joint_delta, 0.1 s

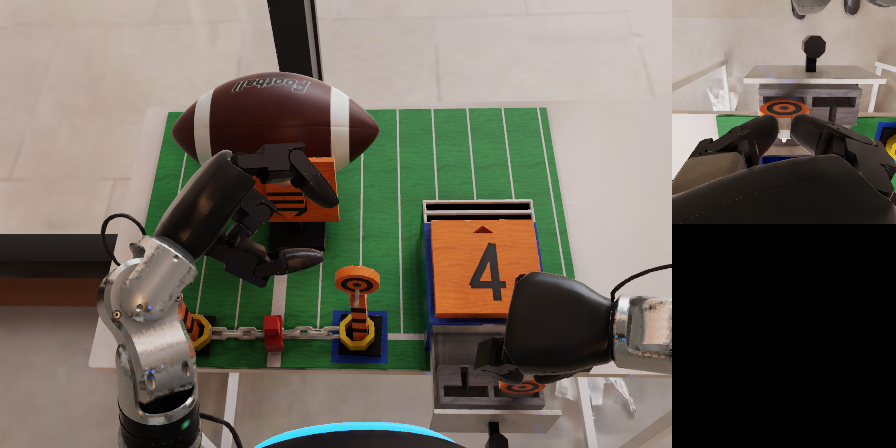R joints -20 -77 30 -5 -39 -51 -5, 215 -162 118, -1 0 -100, 5 100 0, 9, tips -11 78 125, -11 95 123, -48 44 59. L joints -30 8 2 -35 30 39 -51, 290 28 282, -10 -89 -44, 86 -30 41, 36, tips 10 64 125, 11 108 131, 47 44 55. Camera 3 -6 757, 52 3 -85, -3 -100 -5

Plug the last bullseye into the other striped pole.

R439501530513638503602491t500500500i500500500m500500500 L483488538501451468496507t500501500i500499500
